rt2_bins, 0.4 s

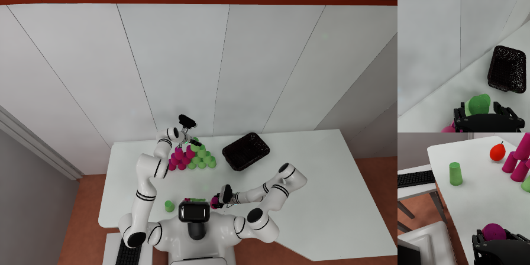R 218 -106 93, 19 57 -80, 94 -33 -1, 46. L 495 -8 337, 39 -33 -86, -64 -76 0, 61. Camera -153 -14 1431, 54 -2 -84, -6 -100 -2

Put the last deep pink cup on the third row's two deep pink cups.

0 142 139 163 128 128 137 111 114 140 135 126 127 121 0
